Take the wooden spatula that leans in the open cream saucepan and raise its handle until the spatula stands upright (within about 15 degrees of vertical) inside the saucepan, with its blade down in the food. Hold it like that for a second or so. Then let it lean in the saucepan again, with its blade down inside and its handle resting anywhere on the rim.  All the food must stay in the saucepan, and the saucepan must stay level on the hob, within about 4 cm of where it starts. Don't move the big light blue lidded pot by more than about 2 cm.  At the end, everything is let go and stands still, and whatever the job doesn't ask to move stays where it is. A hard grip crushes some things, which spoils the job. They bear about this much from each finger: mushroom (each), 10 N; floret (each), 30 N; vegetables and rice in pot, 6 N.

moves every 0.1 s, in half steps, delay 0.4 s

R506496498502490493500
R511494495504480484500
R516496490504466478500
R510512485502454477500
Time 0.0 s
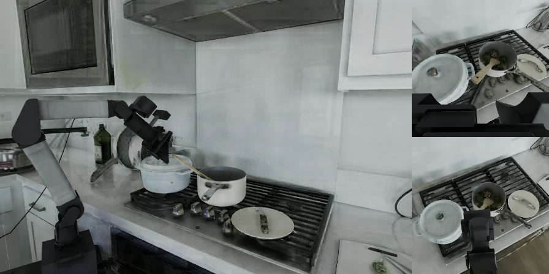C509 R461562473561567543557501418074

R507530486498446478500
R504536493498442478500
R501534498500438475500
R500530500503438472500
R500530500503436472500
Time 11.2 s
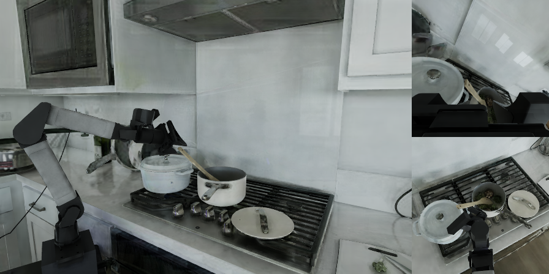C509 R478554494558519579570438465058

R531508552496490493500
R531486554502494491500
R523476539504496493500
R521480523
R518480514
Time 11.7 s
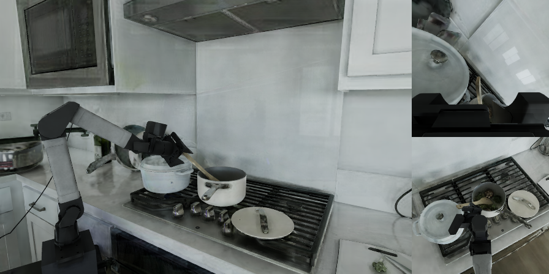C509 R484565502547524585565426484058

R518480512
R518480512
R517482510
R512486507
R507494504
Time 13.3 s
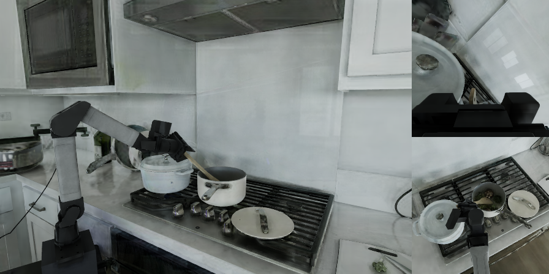C509 R487561507546519587562423484026

R493514498496500501495
R493514498496500501495
R493514498496500501495
R500502494500500508495
R506492490504500514495
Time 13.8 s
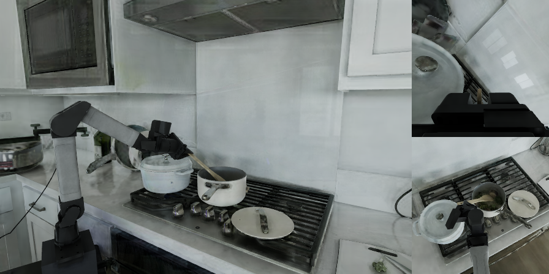C509 R486561508546519587563424483006

R523462486511500524495
R541426485519500530495
R555414481524500537495
R555418481527498540495
R553430482526496543495
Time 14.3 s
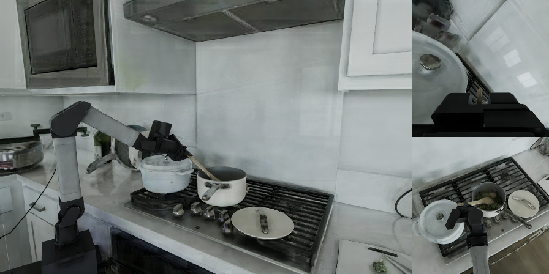C509 R486563507545524586567427486006

R553434482526494543495
R553440482527494540495
R553444480527494540495
R554454477526494543495
R555458475526494543495
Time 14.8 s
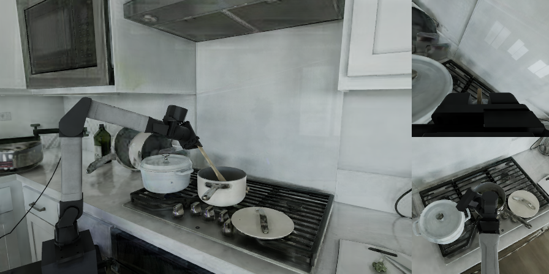C509 R499551501542526587583449475006

R557464474526494543495
R557470472527494545495
R544478478523494537495
R532484481519494532495
R512490491514494521495
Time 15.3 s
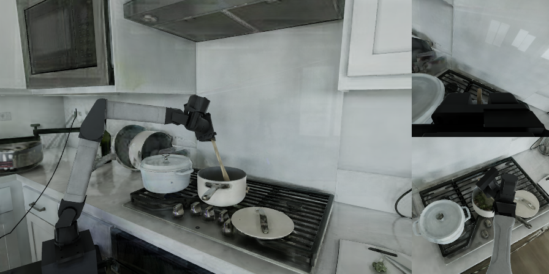C509 R515544496535523591593479469006

R499494496510494514495
R493500498509494510495
R497504497506496509495
R499506496506496509495
R498510494505498509495
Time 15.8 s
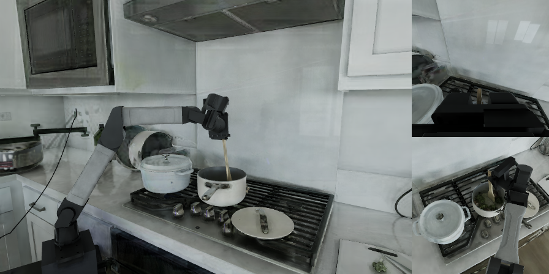C509 R521543493532521592595493469006

R498510494504498507495
R500512494504498507495
R500512494503498510495
R498514492503498510495
R500514492502500508495
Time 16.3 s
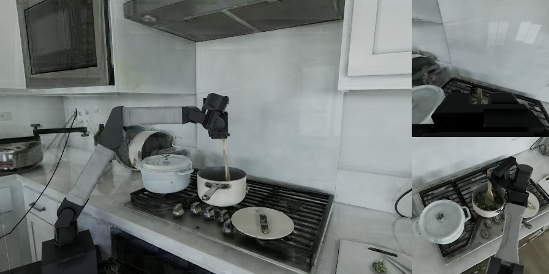C509 R521542494531520593595494470006

R500510494502500506495
R499506496
R499506498
R500506500
R500504500
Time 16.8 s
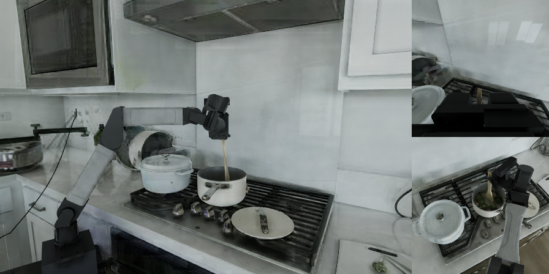C509 R521543493530519593595496470006

R500504500
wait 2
R489498505497500495495
R476492511495500489495
R455490518490500478495
R438486525485502469495
R430492533481504462495
R431498535480504458495
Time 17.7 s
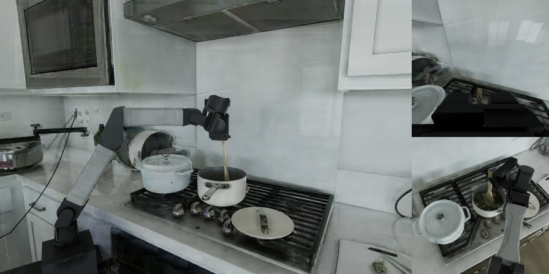C509 R520544493530519594595496471006

R432504531480504458495
R435508528482504455495
R437514527482504455495
R441520526482504455495
R444526523480506456495
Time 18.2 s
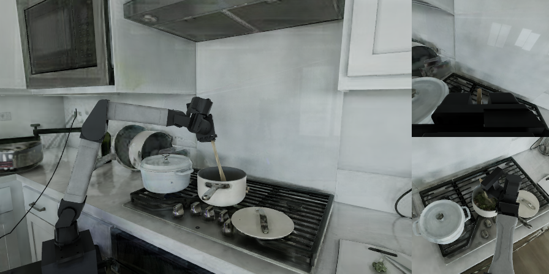C509 R506547499534521592592471473006

R447530520480506456495
R453534517480506458495
R458536513481506460495
R467532509482506465495
R472528505485508469495
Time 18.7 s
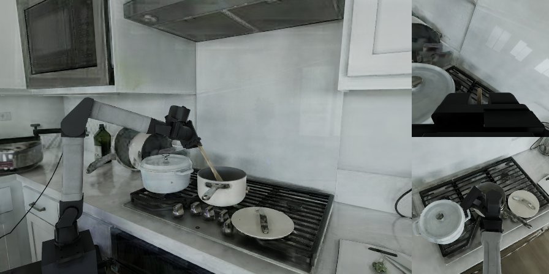C509 R493554505538521590581446478006

R480518503489508476495
R484512500490506480495
R491500496492506488495
R495492495496506493495
R498488494498506494495
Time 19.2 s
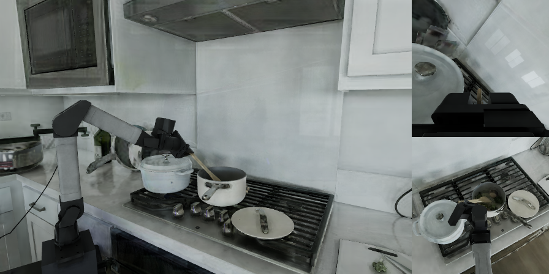C509 R486562508542520588569430483006

R497486495498506494495
R497486495499506496495
R497486495499506496495
R499484496
R499486498
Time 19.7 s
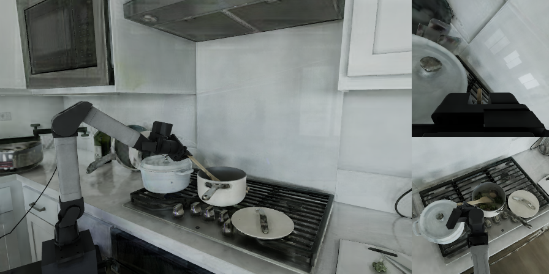C509 R485564508543521588567427485006

R498486501
R499488502
R497488503
R499490502
R499490502
